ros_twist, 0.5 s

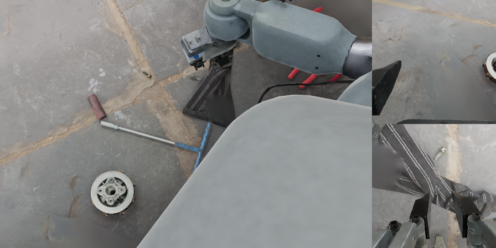R 355 -435 117, 13 -9 -99, 89 -43 15, 26. L 295 202 237, 80 -14 -58, -16 -99 1, 101. Camera 88 28 1203, 19 -25 -95, -80 -61 0

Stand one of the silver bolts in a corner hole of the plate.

right_twist: {linear: {x: -0.001, y: -0.148, z: -0.017}, angular: {x: -0.18, y: 0.10, z: -0.13}}
right_gripper: {position: 0.024}
left_twist: {linear: {x: 0.000, y: 0.000, z: 0.000}, angular: {x: 0.00, y: 0.00, z: 0.00}}
left_gripper: {position: 0.101}
